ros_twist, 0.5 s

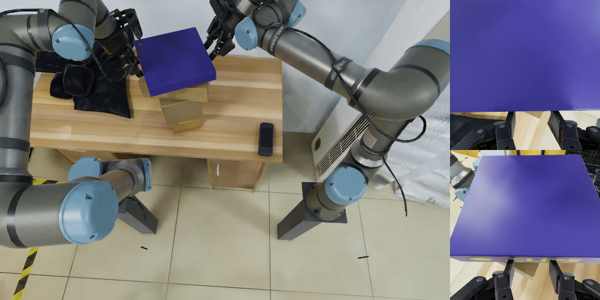R 402 44 372, -25 59 -77, 92 38 -1, 50. L 308 268 381, 10 -24 -96, -92 -38 0, 50. Camera -306 -23 1065, 44 0 -90, 4 -100 2

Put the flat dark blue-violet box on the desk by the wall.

right_twist: {linear: {x: 0.020, y: -0.008, z: 0.003}, angular: {x: 0.00, y: 0.00, z: -0.04}}
right_gripper: {position: 0.050}
left_twist: {linear: {x: 0.026, y: -0.004, z: 0.004}, angular: {x: 0.00, y: 0.00, z: -0.01}}
left_gripper: {position: 0.050}
